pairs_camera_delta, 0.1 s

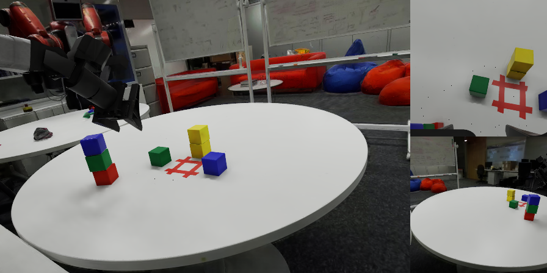R -211 -23 681, 37 33 87, 92 -3 -38, 74. Camera 328, -16 -93 -32

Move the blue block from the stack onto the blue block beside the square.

position x=-36 y=+4 z=-39 rotation rx=-1.9 ry=-7.8 rz=-2.4
